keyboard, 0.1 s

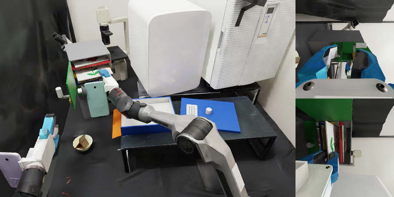R -208 479 801, -52 4 86, -2 -100 4, 11. L -337 522 543, -19 0 98, -1 -100 0, 40. Camera 744, 0 61 79, 100 1 0

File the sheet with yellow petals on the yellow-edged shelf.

R> z13 L> x1
